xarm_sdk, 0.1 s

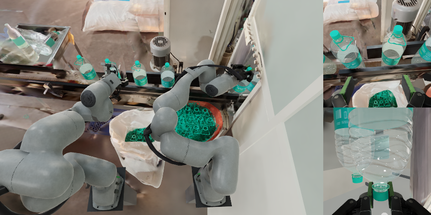R 546 -567 354, 55 -81 -18, 83 56 2, 28. L 504 210 358, 80 -17 -58, -21 -98 0, 88. Camera -183 -24 1182, 50 -1 -86, -3 -100 -1
right.set_servo_cartesian([546.1, -567.0, 354.1, 174.3, 79.7, 118.5])
right.set_gripper_position(270)
left.set_servo_cartesian([504.4, 210.1, 358.3, 179.5, -54.6, -11.8])
left.set_gripper_position(850)

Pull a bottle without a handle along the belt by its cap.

right.set_servo_cartesian([546.6, -568.5, 372.2, 172.8, 80.3, 116.0])
right.set_gripper_position(0)
left.set_servo_cartesian([504.3, 210.1, 358.4, 179.5, -54.6, -11.8])
left.set_gripper_position(849)
